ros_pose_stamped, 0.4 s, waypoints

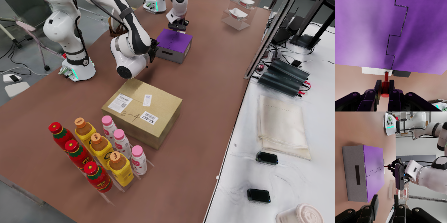R 422 -313 231, -9 97 -20, -1 20 98, 30. L 389 103 139, -16 55 -82, -97 -26 1, 13. Camera 846 -1122 841, -22 55 -80, 90 44 6
right_pose: {position: {x: 0.4220, y: -0.3131, z: 0.2305}, orientation: {x: 0.034, y: -0.775, z: -0.630, w: 0.031}}
right_gripper: {position: 0.0299}
left_pose: {position: {x: 0.3889, y: 0.1034, z: 0.1393}, orientation: {x: -0.755, y: 0.583, z: 0.242, w: 0.177}}
left_gripper: {position: 0.0131}

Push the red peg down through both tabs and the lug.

right_pose: {position: {x: 0.4221, y: -0.3131, z: 0.2307}, orientation: {x: 0.035, y: -0.775, z: -0.630, w: 0.031}}
right_gripper: {position: 0.0300}
left_pose: {position: {x: 0.3882, y: 0.1045, z: 0.1345}, orientation: {x: -0.756, y: 0.583, z: 0.240, w: 0.177}}
left_gripper: {position: 0.0004}
